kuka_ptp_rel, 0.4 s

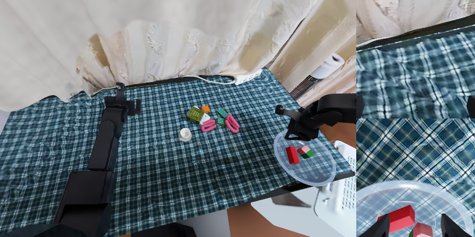R joints -52 72 86 -93 -58 27 56, 426 -419 92, -1 -2 -100, 83 -56 0, 49. L joints 6 -8 -1 87 0 -1 -35, 607 260 62, 84 6 -54, -2 -99 -14, 99. Torso joints 60. Base. Camera 216 24 573, 50 -1 -87, 0 -100 1

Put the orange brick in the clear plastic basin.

R: PTP_REL {A1 -3.33, A2 -7.14, A3 0.00, A4 -0.10, A5 2.20, A6 5.13, A7 3.96}
R: GRIP(50.3)
